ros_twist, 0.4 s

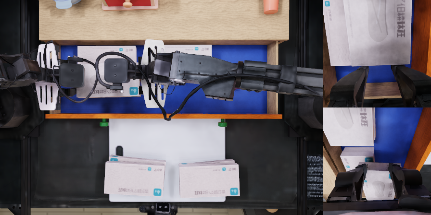R 75 52 127, 1 36 -93, -100 0 -1, 34. L 68 239 112, 0 -32 -95, -100 -1 0, 35. Camera 1 -3 755, -1 1 -100, 0 -100 -1

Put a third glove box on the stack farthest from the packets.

right_twist: {linear: {x: -0.002, y: -0.008, z: -0.025}, angular: {x: -0.04, y: 0.00, z: 0.03}}
right_gripper: {position: 0.034}
left_twist: {linear: {x: 0.002, y: 0.002, z: -0.016}, angular: {x: 0.01, y: -0.01, z: -0.04}}
left_gripper: {position: 0.034}
